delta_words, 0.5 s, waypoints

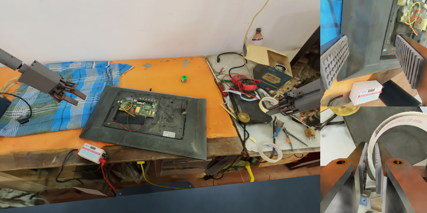R 495 546 391, -38 91 18, 41 -1 91, 7. L -344 505 419, 59 81 0, 80 -59 5, 51. Base. Head -6 53. Camera 634, 1 80 60, 100 -1 0

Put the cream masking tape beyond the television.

R left 134 up 126 away 65 cw 7 tipleft 2 close 4 L open 3 B500500500 E500499
